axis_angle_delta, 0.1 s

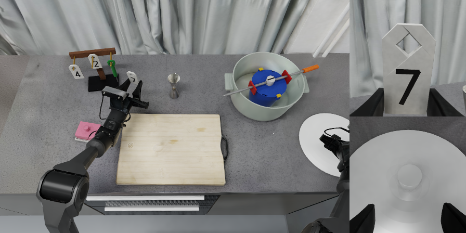R 315 -548 107, 55 -44 -71, -62 -79 0, 62. L 541 150 151, 94 -34 6, -34 -94 0, 36. Camera 3 -2 870, 48 1 -87, 0 -100 -1

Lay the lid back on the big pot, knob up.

right position: 0.0 0.0 0.0; gripper: 6.2
left position: -1.8 -8.0 -1.2; rotation: -0.07 0.06 -1.00 15.6; gripper: 3.1
